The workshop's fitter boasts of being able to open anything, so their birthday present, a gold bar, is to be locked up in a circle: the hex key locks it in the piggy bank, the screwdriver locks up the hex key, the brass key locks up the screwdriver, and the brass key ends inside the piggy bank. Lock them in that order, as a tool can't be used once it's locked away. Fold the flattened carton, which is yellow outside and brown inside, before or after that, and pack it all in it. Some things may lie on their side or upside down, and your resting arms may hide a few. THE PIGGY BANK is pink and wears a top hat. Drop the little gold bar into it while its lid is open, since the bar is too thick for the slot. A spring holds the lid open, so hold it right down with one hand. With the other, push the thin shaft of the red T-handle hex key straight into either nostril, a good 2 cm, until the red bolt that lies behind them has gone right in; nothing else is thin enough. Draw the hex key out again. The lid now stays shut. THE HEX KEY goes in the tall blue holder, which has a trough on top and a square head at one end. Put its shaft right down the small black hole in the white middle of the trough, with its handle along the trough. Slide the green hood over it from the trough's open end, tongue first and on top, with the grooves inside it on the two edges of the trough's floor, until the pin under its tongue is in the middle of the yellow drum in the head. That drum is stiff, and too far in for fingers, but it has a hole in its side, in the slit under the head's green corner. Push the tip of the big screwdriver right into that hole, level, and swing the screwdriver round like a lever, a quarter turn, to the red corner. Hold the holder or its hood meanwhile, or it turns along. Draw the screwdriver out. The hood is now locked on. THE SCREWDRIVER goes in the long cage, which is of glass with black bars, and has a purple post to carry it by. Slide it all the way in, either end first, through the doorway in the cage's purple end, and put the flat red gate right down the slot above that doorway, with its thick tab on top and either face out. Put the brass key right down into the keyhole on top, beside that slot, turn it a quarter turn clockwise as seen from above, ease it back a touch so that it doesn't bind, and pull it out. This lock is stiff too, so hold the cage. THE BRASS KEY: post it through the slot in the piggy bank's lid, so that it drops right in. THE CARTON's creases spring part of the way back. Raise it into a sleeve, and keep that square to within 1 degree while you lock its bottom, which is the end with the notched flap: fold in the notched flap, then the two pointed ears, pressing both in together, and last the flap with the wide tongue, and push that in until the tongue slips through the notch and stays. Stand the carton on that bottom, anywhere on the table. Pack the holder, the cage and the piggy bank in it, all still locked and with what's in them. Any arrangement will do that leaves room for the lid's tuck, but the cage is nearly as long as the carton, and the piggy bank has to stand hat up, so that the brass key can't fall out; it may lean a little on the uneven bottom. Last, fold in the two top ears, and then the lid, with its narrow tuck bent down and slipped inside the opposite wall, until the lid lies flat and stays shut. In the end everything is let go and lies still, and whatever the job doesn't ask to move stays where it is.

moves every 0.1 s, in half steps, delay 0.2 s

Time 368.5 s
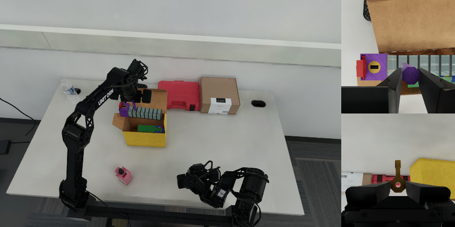C557 R533747333484559579402498482026 L460706400503596528600499492018

L506502504
L506500502500496500490
hold
hold
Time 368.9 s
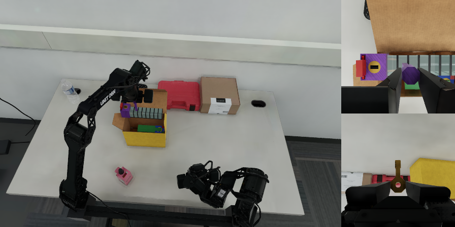C557 R533747333484559579402498482026 L461707400502596528600499495018

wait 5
L502502500
L506508500
L508510501
L510514501
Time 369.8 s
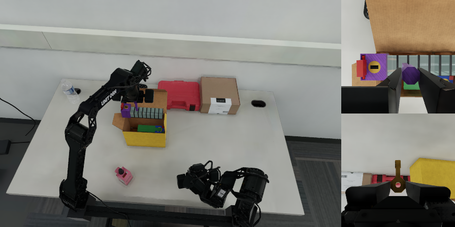C557 R533747333484559579402498482026 L462707400502596529600499496018

L510516499
L508518499
L506520500
L504522500
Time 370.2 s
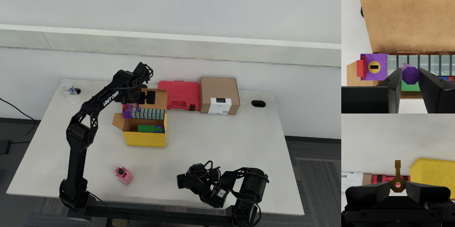C557 R533747333484559579402498482026 L464710400502596529600499495018

L502524500
L500526500
L502528502
L500534502
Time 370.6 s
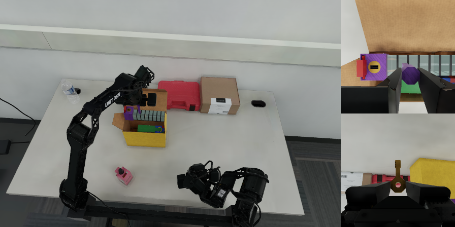C557 R533747333484559579402498482026 L464715400502596529600499495018

L500538502
L500542500
L500544500
L500546500
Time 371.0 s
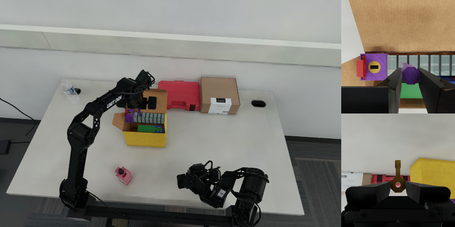C557 R533747333484559579402498482026 L464722400502596529600499495018

L500548502
L500548502
L500550502
L500550502
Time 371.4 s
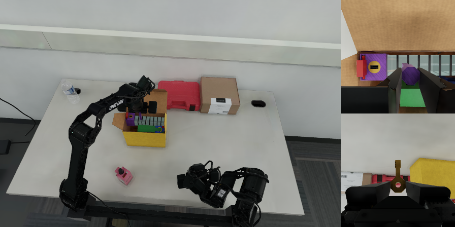C557 R533747333484559579402498482026 L464731400502596529600499495018

L500550502
L502548500
L502528500
L500526500
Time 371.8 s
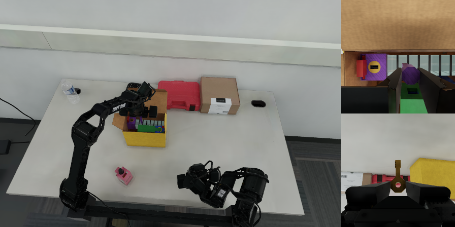C557 R533747333484559579402498482026 L464742400502596529600499496018

L498526502
L500524500
L500518500
L500516502
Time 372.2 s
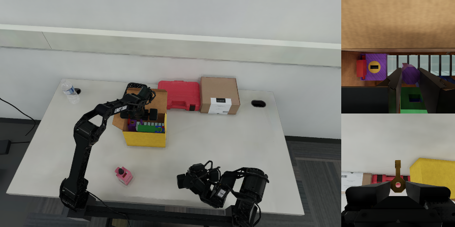C557 R533747333484559579402498482026 L464746400502596529600499496018

L500512500
L500512500
L500512500
L502512498
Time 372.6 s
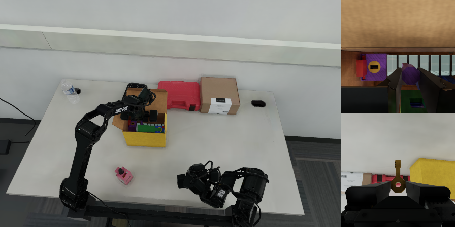C557 R533747333484559579402498482026 L464748400502596529600499496018

L500510500
L498512500
L500508498
L500504500
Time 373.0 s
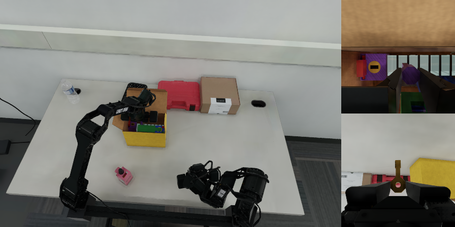C557 R533747333484559579402498482026 L464751400502596529600499496018

L500504498
L498504498
hold
L500504498
L500504498
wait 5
L500502498502500498514
L498500500502500498513
L498502498500500500511
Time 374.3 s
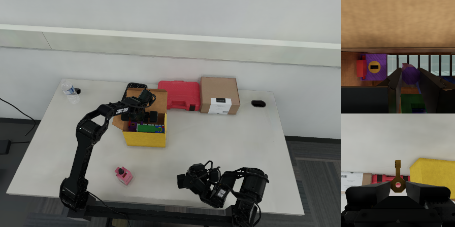C557 R533747333484559579402498482026 L464751400502596530600499496018

hold
hold
hold
hold
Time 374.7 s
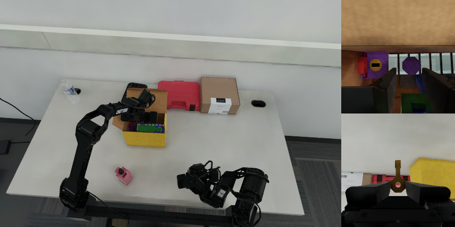C557 R533747333484559579402498482026 L464751400503595530600499496029

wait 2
L500494498
L502486496
L500476494
L500468494
L498454494
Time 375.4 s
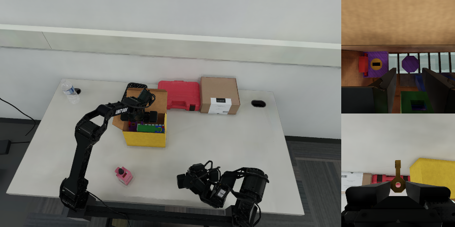C557 R533747333484559579402498482026 L464749400503595530600499496029

L498444494
L495446486500506500500
L488454481498512498500
R494500498500498500490 L479474466496524498500
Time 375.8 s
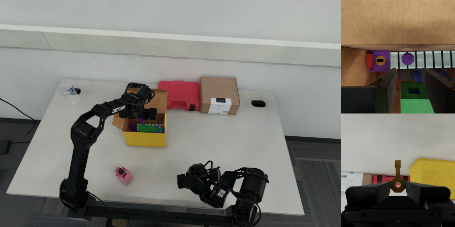C557 R533747333484559579402498482026 L464738398503595530600499495029

R488498499500496500490 L474490456496532498500
R462496499500488500490 L472502448496536498500
R440496497500482500490 L470504446496538496500
R427494496500480500490 L474506450496534496506
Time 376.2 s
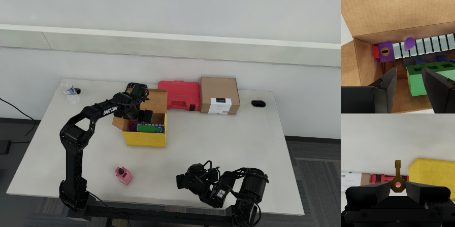C557 R530746333482559578402498479026 L459734390510596526597496475029

R425494496500480500490 L477504460498530496506
R425494496500480500490 L481504461498526496500
R454496498500488500490 L488502477498516498500
R456496497500486500490 L488502477498516500500
